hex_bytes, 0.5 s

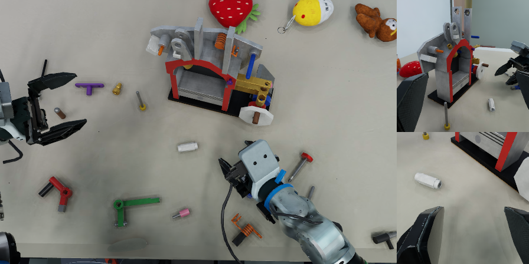R 72 613 193, -47 48 74, 82 -6 56, 59. L -199 482 243, 94 -11 33, 33 -1 -95, 82. Camera 663, 0 93 36, 100 0 0

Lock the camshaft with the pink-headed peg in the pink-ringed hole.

7C16C579DBE67DF5BC58A800800800800800800000
